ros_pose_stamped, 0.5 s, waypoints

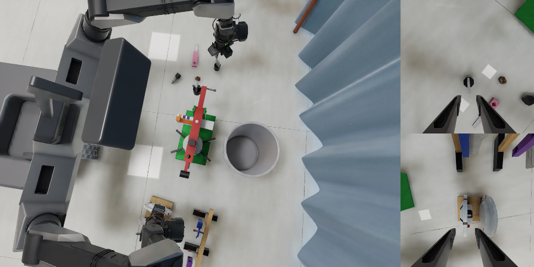R 217 -306 201, -16 2 -99, -15 -99 1, 32. L 377 468 136, -1 0 -100, -75 -66 0, 26. Camera 365 -89 1080, -2 16 -99, 99 15 0
right_pose: {position: {x: 0.2172, y: -0.3056, z: 0.2005}, orientation: {x: -0.994, y: 0.075, z: 0.079, w: 0.003}}
right_gripper: {position: 0.0324}
left_pose: {position: {x: 0.3774, y: 0.4682, z: 0.1362}, orientation: {x: 0.910, y: -0.415, z: -0.003, w: 0.001}}
left_gripper: {position: 0.0262}

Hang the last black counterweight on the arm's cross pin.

right_pose: {position: {x: 0.2197, y: -0.3057, z: 0.1995}, orientation: {x: -0.994, y: 0.076, z: 0.077, w: 0.004}}
right_gripper: {position: 0.0316}
left_pose: {position: {x: 0.3763, y: 0.4652, z: 0.0831}, orientation: {x: 0.921, y: -0.390, z: -0.004, w: -0.002}}
left_gripper: {position: 0.0264}
